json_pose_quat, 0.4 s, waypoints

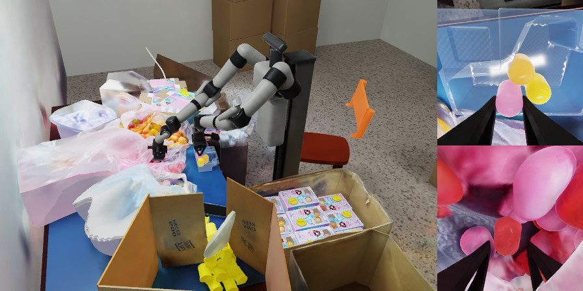R 580 -143 38, 22 1 -97, 95 -23 22, 43. L 344 -106 65, 0 1 -100, 15 99 1, 31. Camera 856 1552 1296, -29 -77 -56, -94 35 0
{"right": {"position": [0.580, -0.143, 0.038], "rotation": [0.066, 0.779, 0.617, 0.091], "gripper": 0.043}, "left": {"position": [0.344, -0.106, 0.065], "rotation": [0.000, -0.077, -0.997, -0.004], "gripper": 0.031}}

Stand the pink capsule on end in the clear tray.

{"right": {"position": [0.581, -0.142, 0.028], "rotation": [0.064, 0.779, 0.617, 0.090], "gripper": 0.044}, "left": {"position": [0.343, -0.107, 0.054], "rotation": [0.001, -0.076, -0.997, 0.001], "gripper": 0.025}}
